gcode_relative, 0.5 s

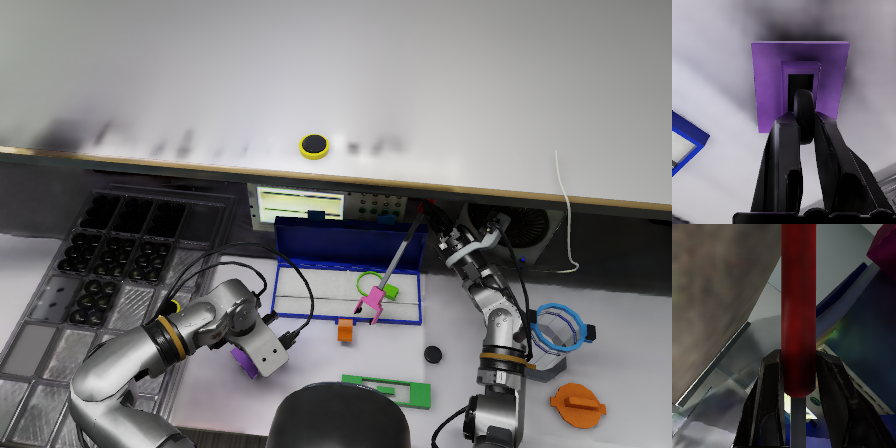R 463 -102 202, 79 58 18, 47 -38 -80, 18. L 253 179 41, -1 0 -100, -75 66 1, 9. Camera -23 10 820, 57 5 -82, 10 -99 1

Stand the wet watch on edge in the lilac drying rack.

T1 G91 G1 X0.0 Y0.0 Z0.0 A0.0 B0.0 C0.0 S0.0
T2 G91 G1 X-0.7 Y-1.3 Z-4.0 A0.0 B-0.2 C0.0 S22.2
